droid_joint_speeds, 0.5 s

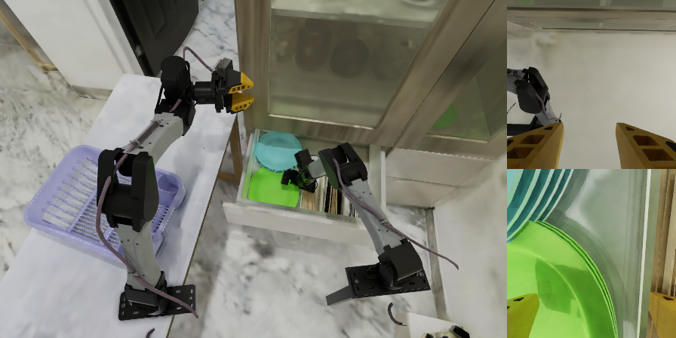R joints 14 182 110 -2 -7 35, 460 -167 -341, 24 20 -95, -30 -92 -27, 89. L joints -16 120 94 30 80 -95, 440 19 291, -9 -100 0, 3 0 100, 42. Camera -87 43 860, 47 -2 -88, -9 -100 -2

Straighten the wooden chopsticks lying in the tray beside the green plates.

[-0.03, 0.00, 0.00, -0.02, 0.02, -0.01, 0.05, 0.00, 0.00, 0.00, 0.00, 0.00, 0.00, 0.55]
